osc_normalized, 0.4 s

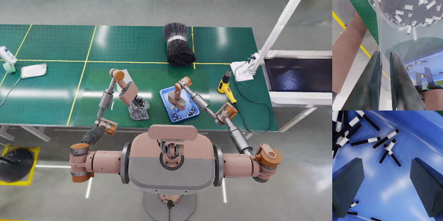R 521 -30 56, 2 2 -100, 66 75 2, 47. L 481 236 172, -26 -40 -88, 93 -36 -10, 8. Camera -189 6 1354, 47 3 -88, 3 -100 -1

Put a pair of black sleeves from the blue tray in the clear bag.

[0.012, 0.012, -0.169, 0.013, 0.000, 0.064, -0.16, 0.000, 0.000, 0.000, 0.000, 0.000, 0.000, 0.92]
